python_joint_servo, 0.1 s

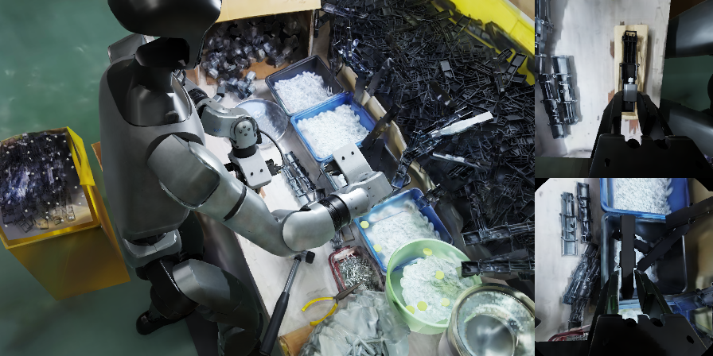R joints -52 -32 27 36 -15 -3 62, 345 -102 76, 22 52 -82, 97 -2 25, 20. L joints -33 25 -62 -26 29 73 -62, 148 -4 38, -4 -37 -93, -100 4 3, 18. Camera -65 -563 995, 23 51 -83, 91 -41 0
right.servo_j([-0.913, -0.556, 0.476, 0.627, -0.256, -0.057, 1.086])
right.gripper.move(0.020)
left.servo_j([-0.584, 0.441, -1.088, -0.460, 0.508, 1.280, -1.078])
left.gripper.move(0.018)

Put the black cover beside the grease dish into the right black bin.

right.servo_j([-0.925, -0.560, 0.462, 0.631, -0.247, -0.055, 1.086])
right.gripper.move(0.000)
left.servo_j([-0.592, 0.431, -1.096, -0.469, 0.515, 1.275, -1.075])
left.gripper.move(0.000)
